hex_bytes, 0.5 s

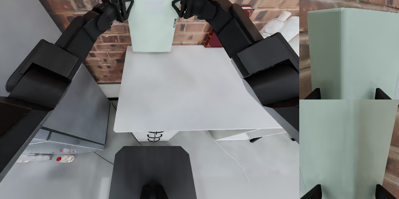R 126 163 588, -65 10 75, 75 0 66, 50. L -96 156 588, 66 -19 72, 74 -2 -68, 50. Base. Camera 422, 0 86 50, 100 0 0

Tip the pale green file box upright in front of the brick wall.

80388B91C8248228218317C074A887840801807826800800800
